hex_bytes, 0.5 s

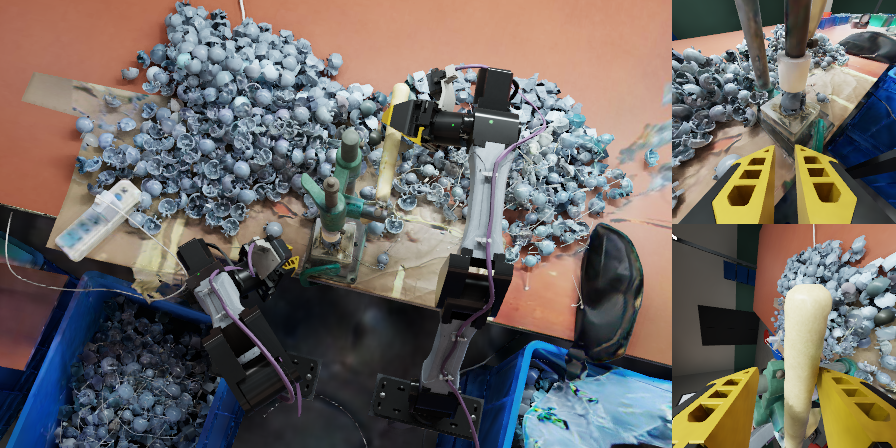R 108 1105 541, -85 42 32, 48 87 12, 52. L -84 1295 350, 77 38 51, 56 -1 -83, 15. Camera 1378, 0 95 30, 100 0 0

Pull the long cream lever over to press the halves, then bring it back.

7F98067FD7F9806806B85800800800800800800D83
